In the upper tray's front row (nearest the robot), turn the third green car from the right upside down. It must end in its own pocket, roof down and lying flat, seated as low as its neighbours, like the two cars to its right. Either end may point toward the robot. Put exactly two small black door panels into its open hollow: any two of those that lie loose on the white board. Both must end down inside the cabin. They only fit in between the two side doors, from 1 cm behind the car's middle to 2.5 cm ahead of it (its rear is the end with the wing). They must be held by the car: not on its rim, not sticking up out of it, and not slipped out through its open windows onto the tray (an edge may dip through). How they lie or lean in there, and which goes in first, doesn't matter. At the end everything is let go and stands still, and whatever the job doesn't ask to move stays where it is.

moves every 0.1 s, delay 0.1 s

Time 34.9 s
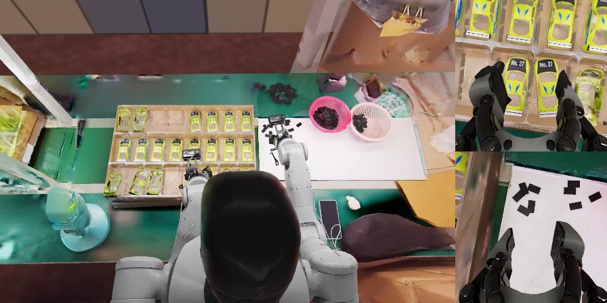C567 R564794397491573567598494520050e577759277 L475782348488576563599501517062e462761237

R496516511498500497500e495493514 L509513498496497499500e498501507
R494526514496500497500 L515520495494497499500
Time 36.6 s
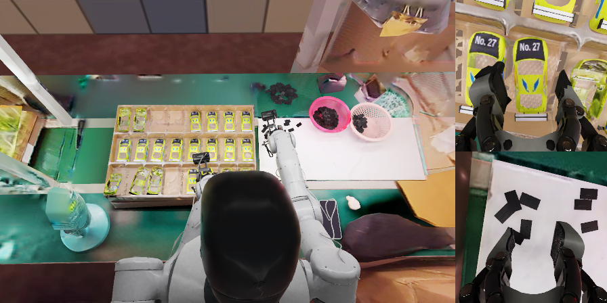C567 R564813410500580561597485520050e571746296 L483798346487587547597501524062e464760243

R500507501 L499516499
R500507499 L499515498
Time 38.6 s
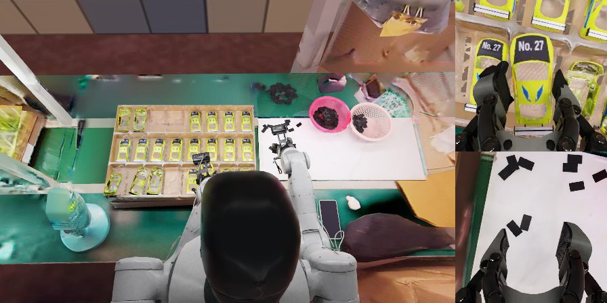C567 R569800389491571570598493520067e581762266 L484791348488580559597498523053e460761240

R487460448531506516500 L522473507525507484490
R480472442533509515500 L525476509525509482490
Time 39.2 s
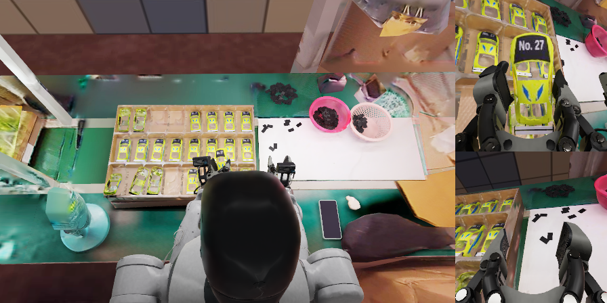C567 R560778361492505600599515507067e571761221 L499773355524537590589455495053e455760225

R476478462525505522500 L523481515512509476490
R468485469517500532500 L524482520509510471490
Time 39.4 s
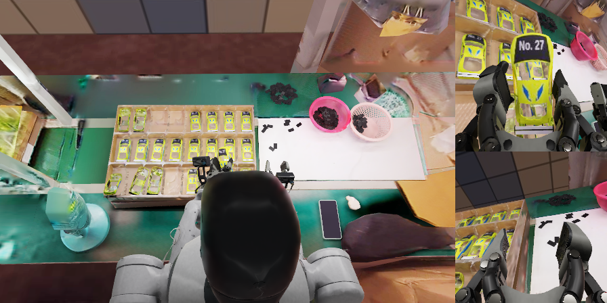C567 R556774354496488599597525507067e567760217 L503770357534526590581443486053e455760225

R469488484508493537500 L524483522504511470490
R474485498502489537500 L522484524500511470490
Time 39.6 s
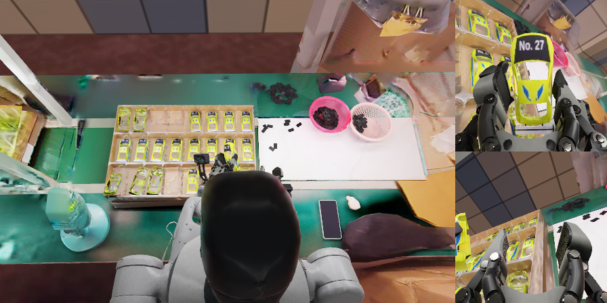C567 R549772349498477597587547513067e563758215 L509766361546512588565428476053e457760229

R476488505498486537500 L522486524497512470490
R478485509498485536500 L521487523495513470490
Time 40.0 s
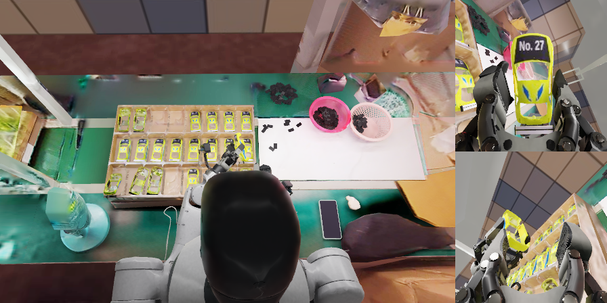C567 R538769351491477597546585524067e559758216 L518761369562491578522407471053e462761243

R482487507500487525500 L516490518496509480490e498497534
R488492505500491517500 L512495511497507487490
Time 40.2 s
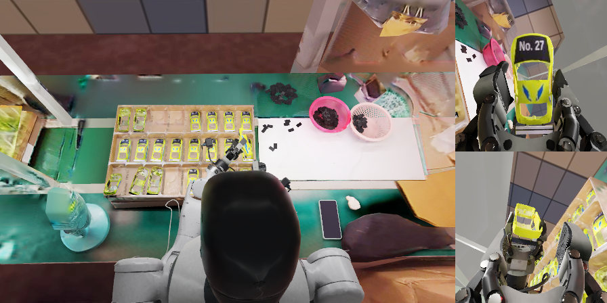C567 R534766353487475596524593527067e561759217 L522758373565481574504404473053e463760250

R493495504499495511500 L508497507499504492490
R496498502499498505500 L504498504500502496490
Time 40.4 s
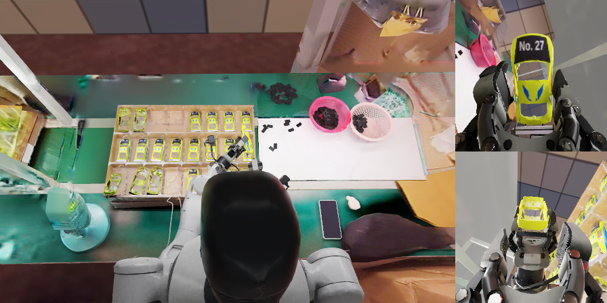C567 R532765354485474595512595527067e561759219 L524757375567477571495404474053e463759254

R499499500 L502499502e495500505
R500499500e504501501 Le494500503
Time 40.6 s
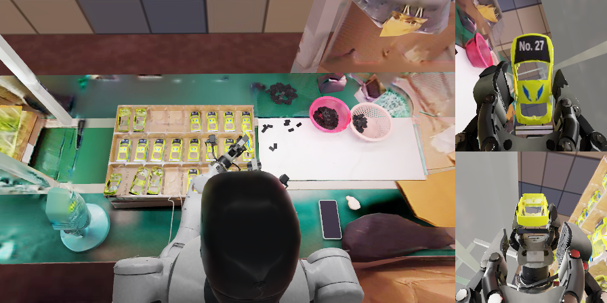C567 R531765354484475595509596527067e561760219 L525757375567475570492404474053e463759255

hold
hold
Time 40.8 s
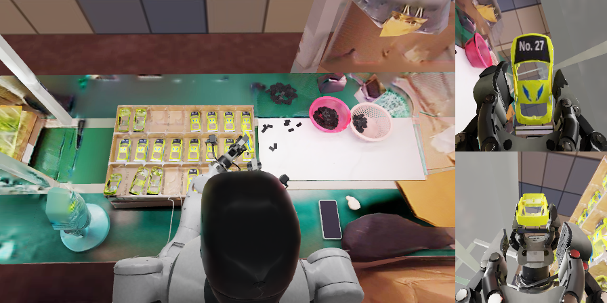C567 R531765354485474595509596527067e561760219 L525757375567475570492404474053e462759255

hold
hold
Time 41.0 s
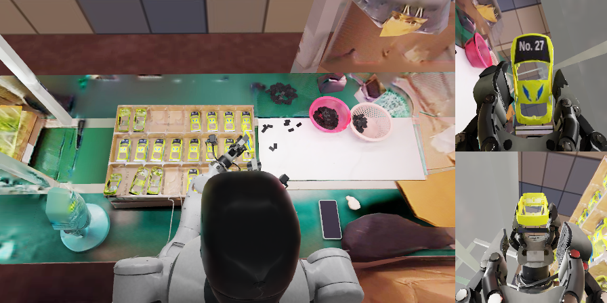C567 R531765354484474595509596527067e561760219 L525757375567475570492404474053e462759255

hold
hold
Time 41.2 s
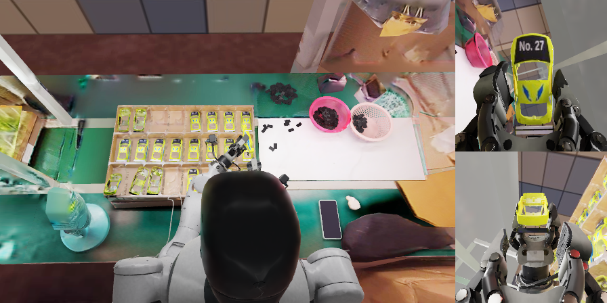C567 R531765354484474595509596527067e561760219 L525757375567476570492404474053e462759256

R498497508
R496495516
R494493525500499500500
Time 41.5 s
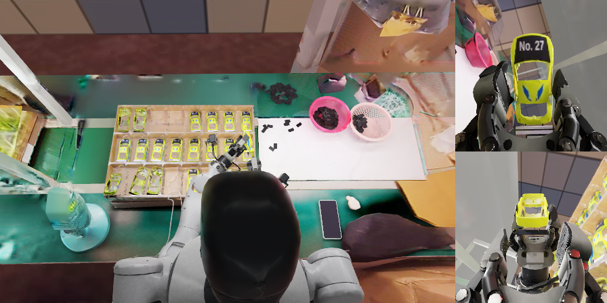C567 R530764356484475595509596527067e561760221 L525757375567476570492404474053e462759256

R493492530499499499500
R495492525 Le491501502
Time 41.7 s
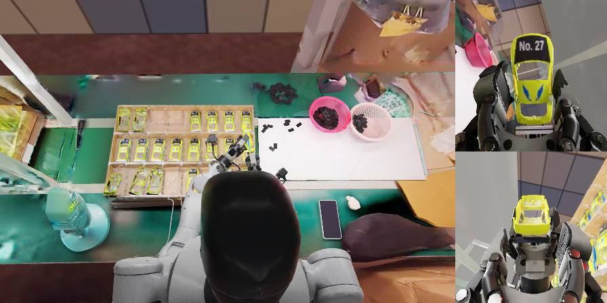C567 R529763361483476596509596526067e560762225 L525757375567476570492404474053e461759256

R496493518e503505518 Le489501503
R498498509e505503510
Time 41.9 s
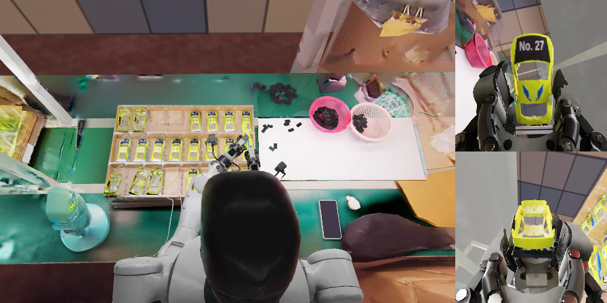C567 R528761366483476596509596526067e560763229 L524757376567475571492404474053e460759256

R498499503
R499499501500499500460 L503501498
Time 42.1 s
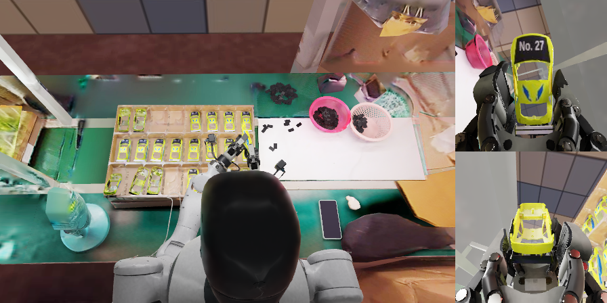C567 R528761367483476596510596526067e560763231 L524756376566475571492404474053e459759256

R499499501500499500460 L503501498
R499499500500500500460 L503501497
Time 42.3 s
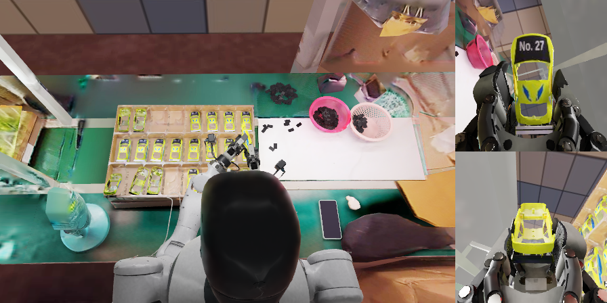C567 R528761367483476596510596526055e561763231 L524757376566476571493404474053e459759256

R499499500500500500460 L503500497
R499499500500500500460 L504500497
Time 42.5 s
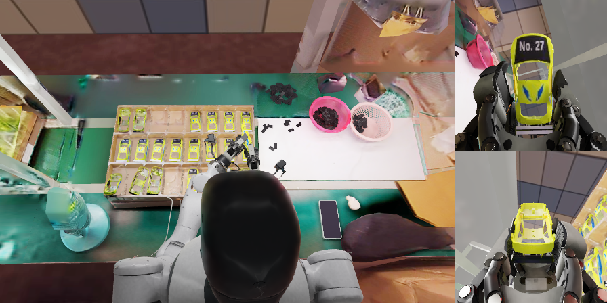C567 R528761367483476596510596526055e561763231 L524757376566476571493404474053e459759256

R500499501 L504501497500501500526
R500500501 L503501497500501500526
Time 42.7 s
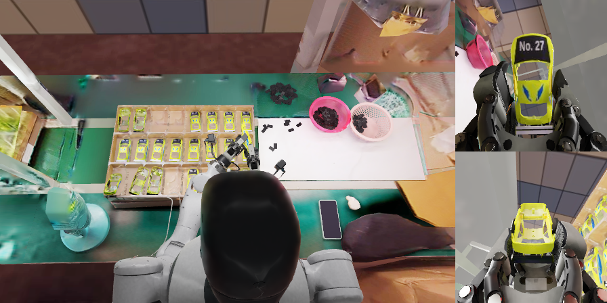C567 R528761367483476596510596526055e561763231 L524757376566476571493404474054e459759256

R499499500 L503501497500501500522
R499497500 L503502498499501500506
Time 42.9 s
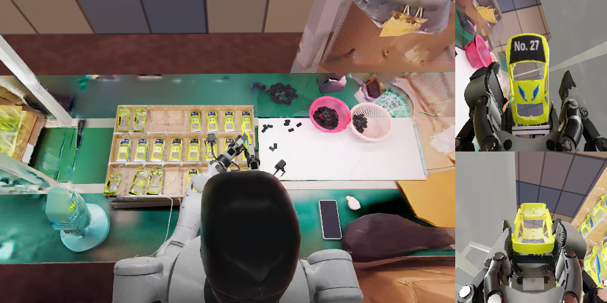C567 R528762367483477596510596525055e561763231 L524756376566475571492404474075e459759256

R499498500 L503502498
R499498500 L502502498
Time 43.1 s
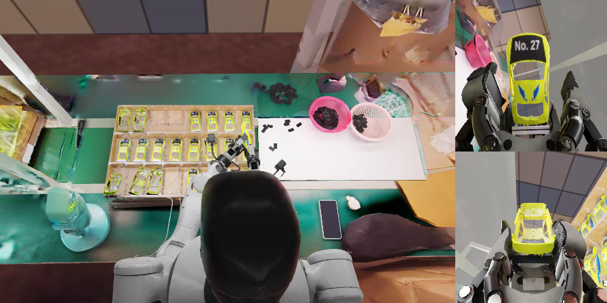C567 R528762367483476596510596525055e561763231 L524756376566475571492404474077e459759256

R499498500 L502502498
R498498501502501496490 L501502499499501502500
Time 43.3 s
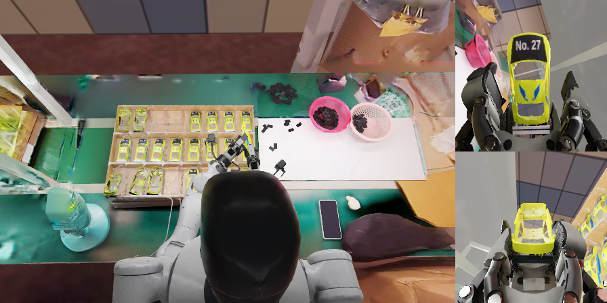C567 R528762367483476596510596526055e561763231 L524756376566476571492404474078e459759256

R497498501503503491490 L500502499498501504500
R494498502505506481490 L497502501496501508500
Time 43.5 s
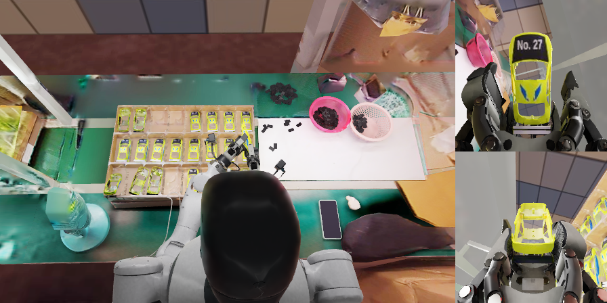C567 R528761367483475595514595527055e561763231 L524756376567478571493403475078e459759256

R493499503507508473490 L495503502494501512500
R491499504509510464490 L491501503493500516500
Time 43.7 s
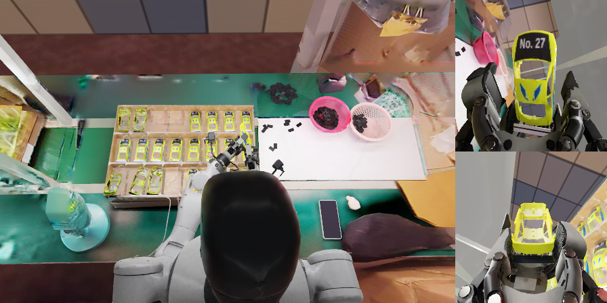C567 R527761367484474595531590530055e561764233 L524757376569485571500402480078e457760256

R489500504510512457490 L488500505492500518500
R486499504510512451490 L486499507491500520500
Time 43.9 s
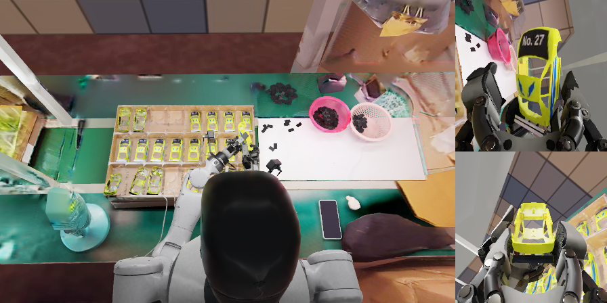C567 R526760368485472595558575532055e562764235 L522759377571499571512402487078e454760256

R485499505509511447490 L486497509491501522500
R485499505509510445490 L486495510491501522500
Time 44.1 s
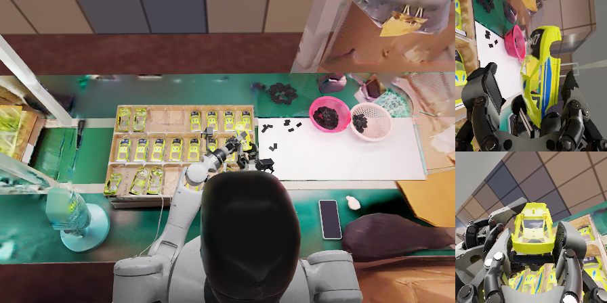C567 R524759369483472594584546529055e565765238 L520760378570516569527404495078e451759259

R485499505508508445490 L486495510491501523500
R486499504507506448490 L488495510492501522500
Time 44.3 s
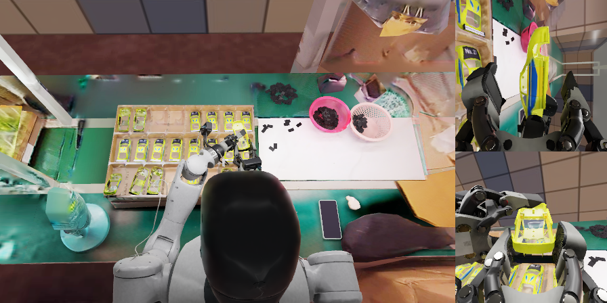C567 R522759370478475594597507524055e569766241 L517761379567534566542409503078e447757264

R488497504506504451490 L489494510493501520500
R490497504505502459490 L490496509494500517500
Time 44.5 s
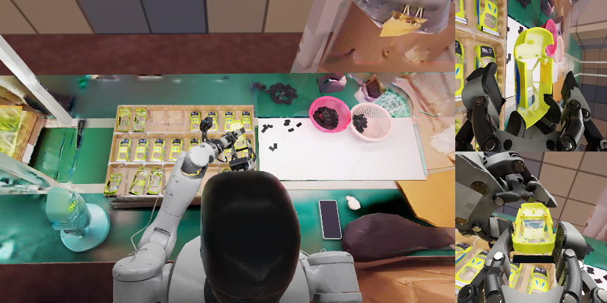C567 R519758371474480594593469520055e575766245 L515761380561548563555417509078e444754271

R492496503505501466490 L491497508495500515500
R494497502503501476490 L493499506497500510500
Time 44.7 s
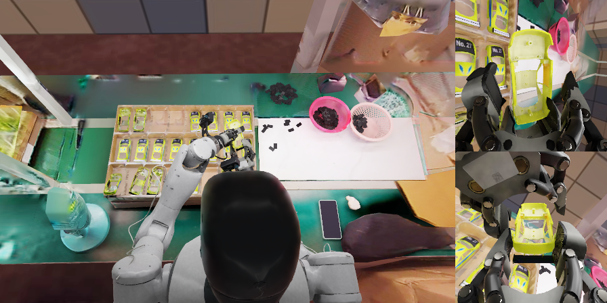C567 R517757372470485594581444517055e579765248 L513760381556558560564424513078e442751277

R496497501502500485490 L494498506499500507500e501493511
R498499500501500493490 L496500504499500504500e503497505
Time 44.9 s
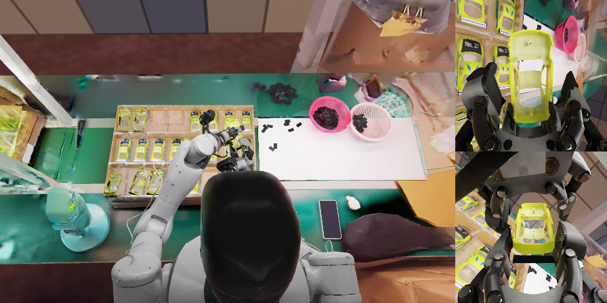C567 R515756372469488594572432515055e581765251 L512760382552562558569429514078e441749281

L498499503
L497500503
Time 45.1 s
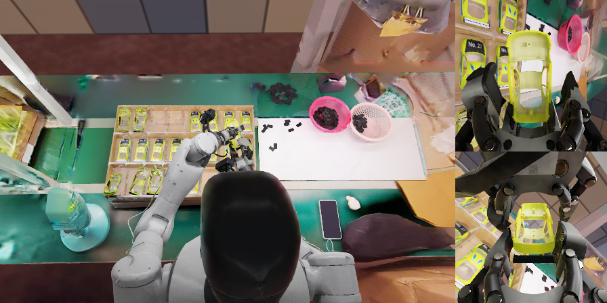C567 R515756372468489594569429515055e582765251 L512760382551564557570430515078e442748281

L497500503
L497500502
L497500502
L498500502
